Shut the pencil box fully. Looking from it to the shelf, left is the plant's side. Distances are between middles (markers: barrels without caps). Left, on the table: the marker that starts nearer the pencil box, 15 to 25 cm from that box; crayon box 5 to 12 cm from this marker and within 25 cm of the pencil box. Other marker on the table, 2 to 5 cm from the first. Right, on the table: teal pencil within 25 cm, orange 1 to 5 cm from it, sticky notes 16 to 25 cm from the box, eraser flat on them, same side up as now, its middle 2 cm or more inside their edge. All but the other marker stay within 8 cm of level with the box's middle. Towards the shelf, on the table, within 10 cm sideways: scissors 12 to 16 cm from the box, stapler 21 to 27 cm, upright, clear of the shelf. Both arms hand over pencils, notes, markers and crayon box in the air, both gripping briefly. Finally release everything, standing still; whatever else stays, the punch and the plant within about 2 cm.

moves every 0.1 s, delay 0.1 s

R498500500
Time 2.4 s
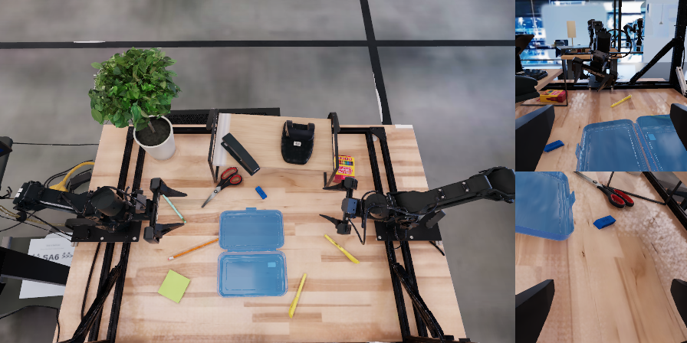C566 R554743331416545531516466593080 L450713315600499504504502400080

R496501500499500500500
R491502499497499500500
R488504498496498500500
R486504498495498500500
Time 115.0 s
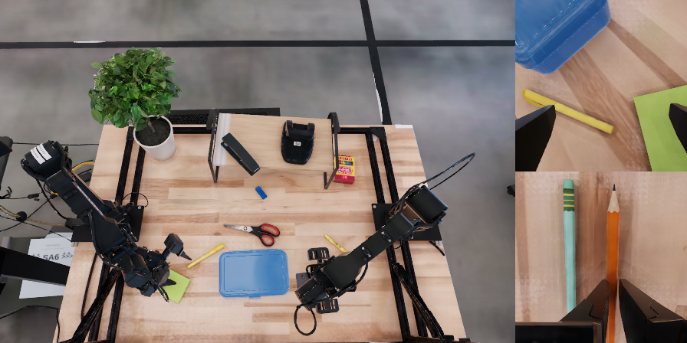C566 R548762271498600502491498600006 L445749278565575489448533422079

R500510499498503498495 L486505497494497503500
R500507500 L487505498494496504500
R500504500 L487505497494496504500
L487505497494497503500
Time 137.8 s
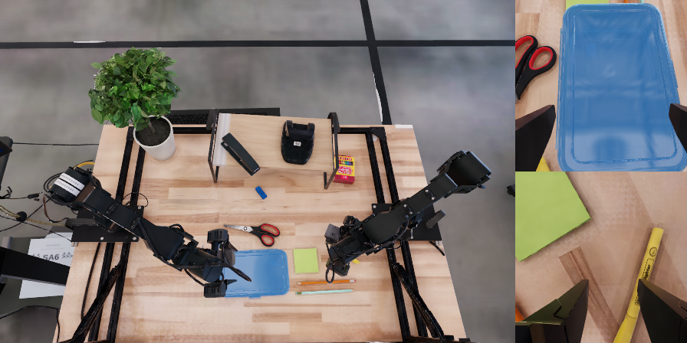C566 R564758296478598504546507588033 L486737280561579502502502400079

R506500503499506494500
R504499503498506495500
R504499502498505496500
R503499501499504497500
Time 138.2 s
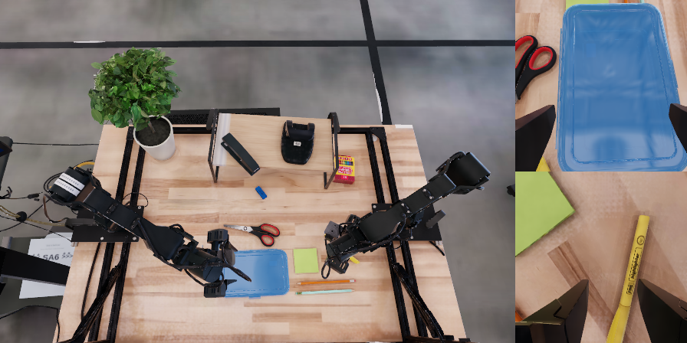C566 R566758297486599503554505584033 L486737280561579502502502400079

R503499501499503497500
R503499502499504497500
R503500502499504497500
R504500502499504496500
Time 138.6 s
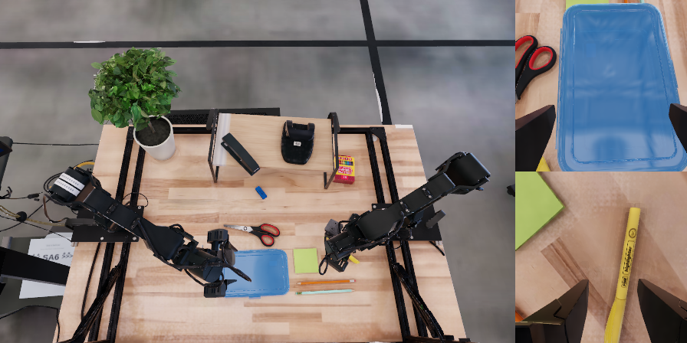C566 R567758298490600502558504581033 L486737280561579502502502400079

R503500502499504496500
R503499502499504497500
R503499501499504497500
R503499501499504497500
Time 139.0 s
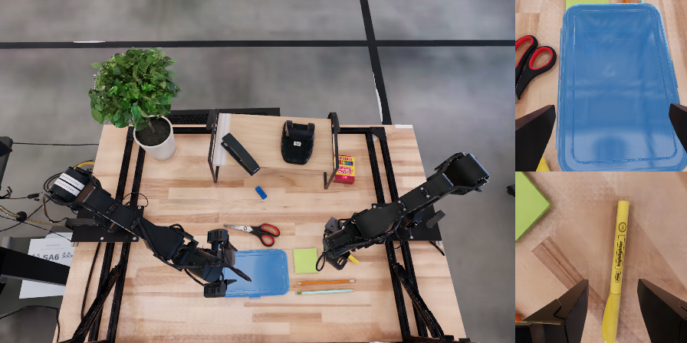C566 R569758299495600501563502578033 L486737280561579502502502400079

R503499501498504497500
R503499502499503497500
hold
hold
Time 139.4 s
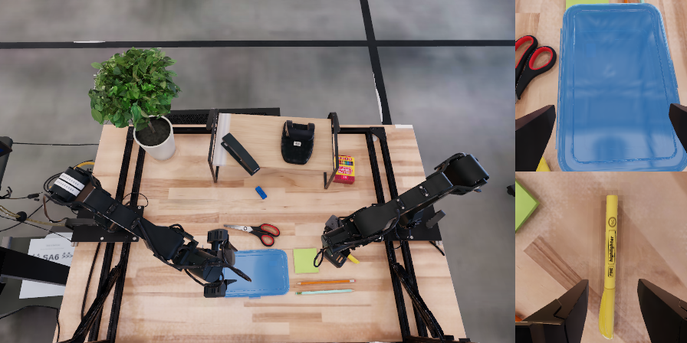C566 R570757299500600499566501575033 L486737280561579502502502400079

hold
hold
R499502500 L501500501497499500500
R500504499 L502500502495497500500
R501507498 L505499504490495500500
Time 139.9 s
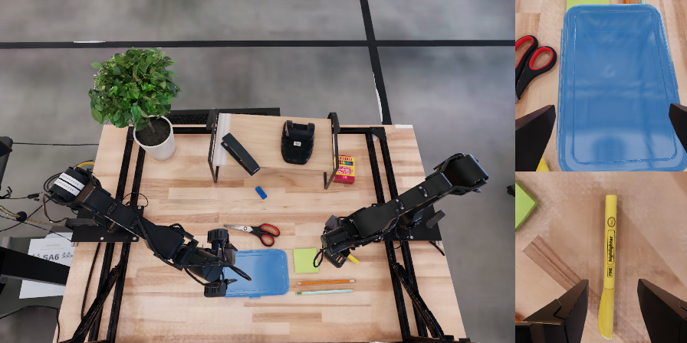C566 R570758299500600500566501575033 L486737281561579502503500400079

R502509498500501500500 L506499505485494500500
R502511498 L508499508482493500500
R502511499 L507499507482493500500
R501511500 L507499507482492500500
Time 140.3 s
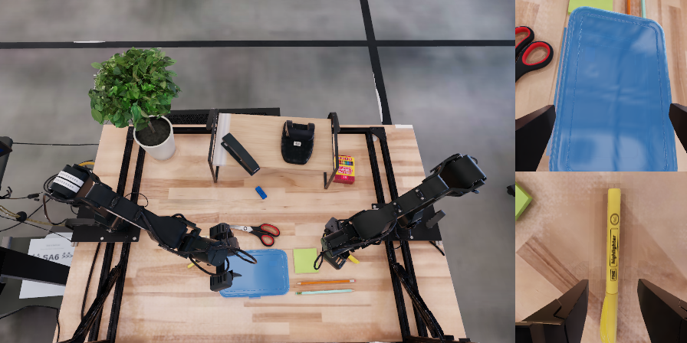C566 R570761298499600499567501574033 L489736283561578491512480403079

R501512500 L508498508481492500500
R500510500 L508498507481492499460
R500508500 L508498507481492499460
R500505500 L508499507482492500465
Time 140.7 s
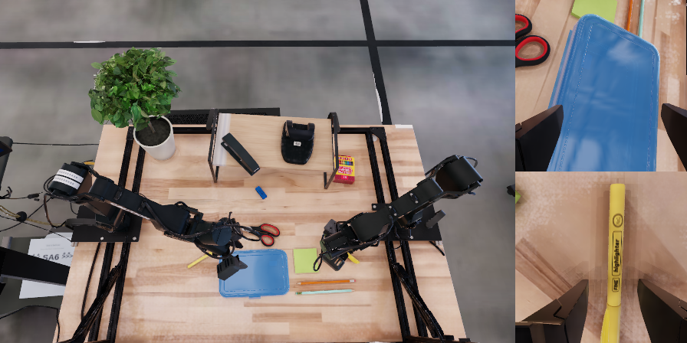C566 R570765298499600499567501575033 L492736287564574479523456413058

R501504500 L508498508481492500484
L507499507481493500495
L508500508482493500500
R501501501500501499468 L508498507482492500500
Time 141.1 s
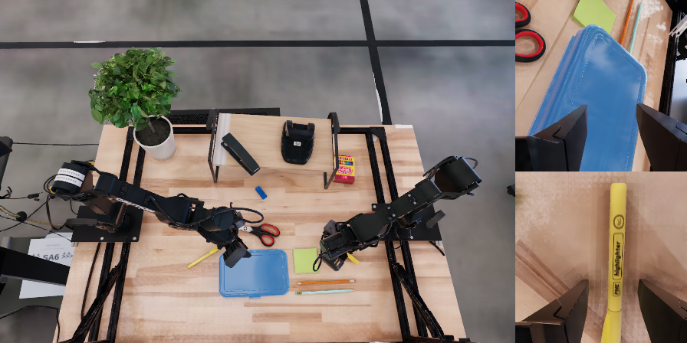C566 R570766298499600499567501574033 L495736290567567468532435431032

R501501500500501499468 L508499508481492500500
R501501500500500499480 L507499508481492500500
R501500499499501500493 L507499508481492500500
R500498499499501500493 L508498507482493500500
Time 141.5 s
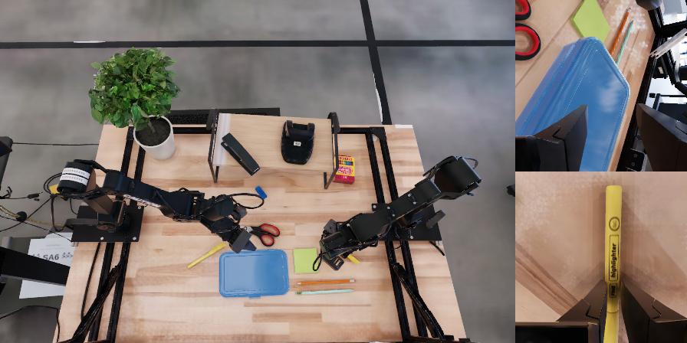C566 R571766299500600500567500574008 L498735294572557461538420453032

R500499500500500500493 L508498507483493500500
R500497500 L505499505488495500500
R501496500 L503500504491496500500
R498493500501499500493 L502500502496498500500
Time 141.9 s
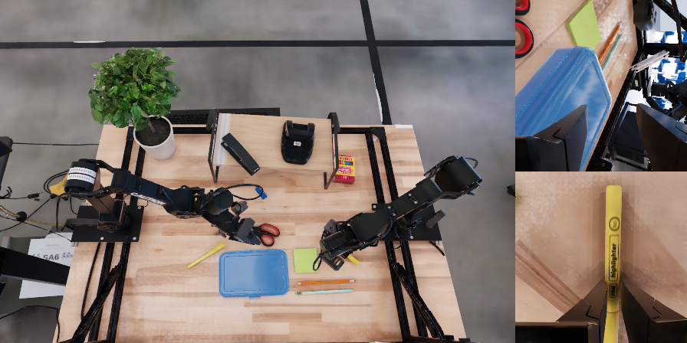C566 R571765298500600499567500574008 L501735296576549457541413474032

R497491500502498500493
R492490501504494501493
R488492501506492501493
R487493502507492501493
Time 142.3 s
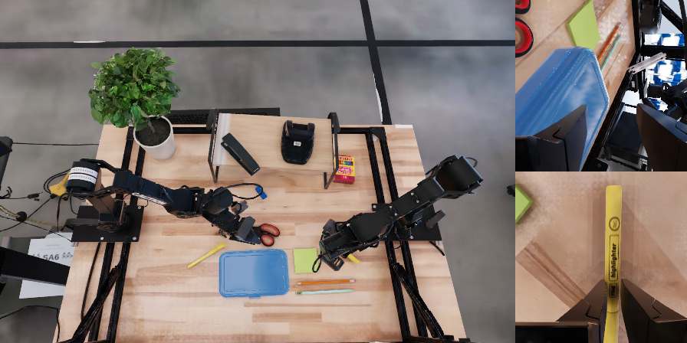C566 R569762299499600503564498577008 L501735296576548456542412477032

R488494502507491501493
R488494502507490501493
R487494501507490501493
R486494502508490501493
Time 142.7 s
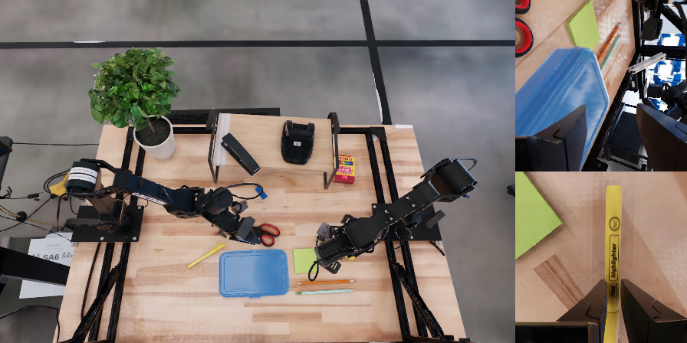C566 R563760299497599513553491584008 L501735296576548456542412477032

R486494502508490502493
R487495502508490501493
R487495502508490501493
R486494501508489501493
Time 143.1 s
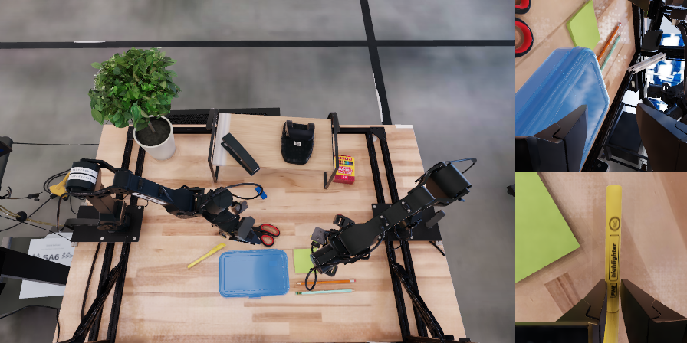C566 R558757300492597523542482589008 L501735296576548456542412477032

R487494501508489502493
R486495502509489502493
R486494502509489501493
R486494502508490501493
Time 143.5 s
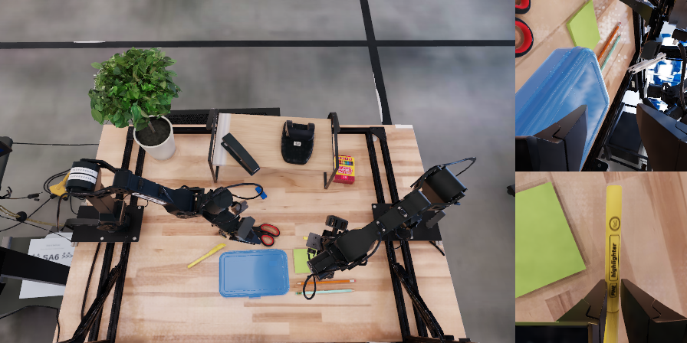C566 R552755300486594532528472592008 L501735296576548456542412477032

R487495502508490501493
R486494502509489502493
R486494501509489501493
R486494502509489501493
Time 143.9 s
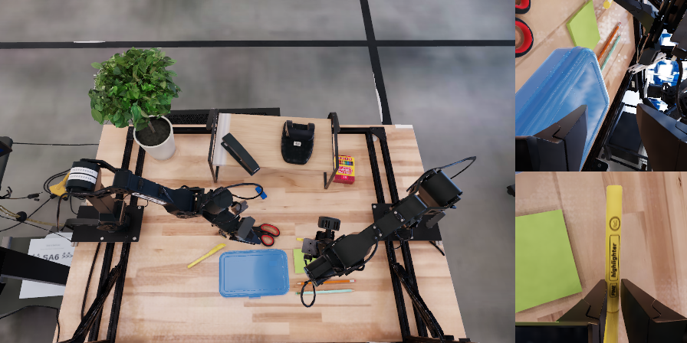C566 R547753301480589541515462591008 L501735296576548456542412477032

R486494502509489501493
R487494502508489502493
R486494502508489502493
R485494501509489501493
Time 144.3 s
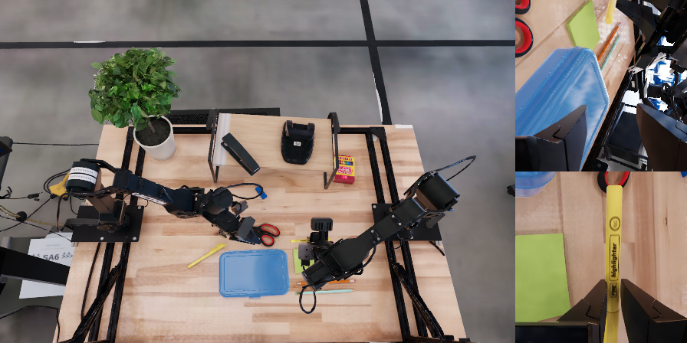C566 R541751301471583547502451587008 L501735296576548456542412477032

R486495501509489501493
R486495501509489501493
R486495502509489501493
R487494502509489501493
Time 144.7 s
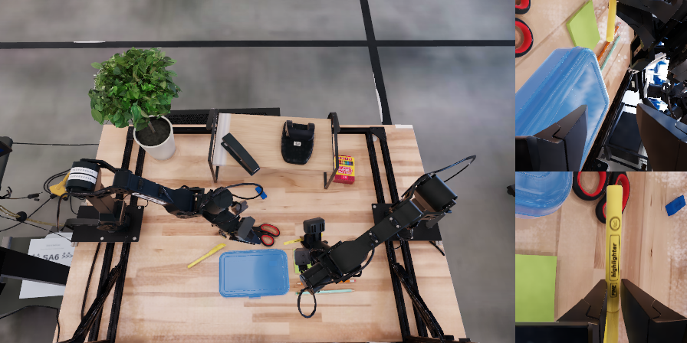C566 R536749302462577552490441580008 L501735296576548456542412477032

R487494501509489502493
R486494501509489502493
R487495502509490501493
R487495502509489501493
